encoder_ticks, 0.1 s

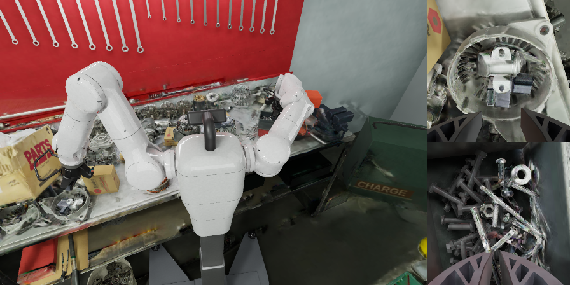R joints 18 -49 -56 -40 55 13 66, 561 -455 131, 19 5 -98, 86 -50 14, 5. L joints 96 76 -26 -130 -16 -11 -8, 146 559 171, 9 36 -93, -99 17 -3, 39. Camera -577 62 958, 76 -10 -65, -13 -99 0
2255,1485,1409,1599,2670,2197,2797,5,3136,2910,1747,568,1871,1921,1962,39

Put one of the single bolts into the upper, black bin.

2256,1485,1409,1599,2669,2197,2798,0,3136,2910,1747,568,1871,1921,1962,40
